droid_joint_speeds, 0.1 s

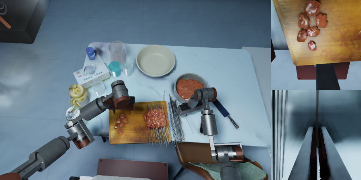R joints 141 -76 -109 -63 24 109 -12, 544 -344 12, 0 0 -100, 37 -93 0, 2. L joints -134 -108 142 -86 -32 124 -70, 466 72 192, -3 -1 -100, 0 -100 1, 84. Camera 42 -32 1258, 47 3 -88, 6 -100 0

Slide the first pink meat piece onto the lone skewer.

[0.05, -0.03, -0.04, -0.20, 0.05, 0.23, -0.03, 1.00, 0.00, 0.00, 0.00, 0.00, 0.00, 0.00, 0.00, 0.00]
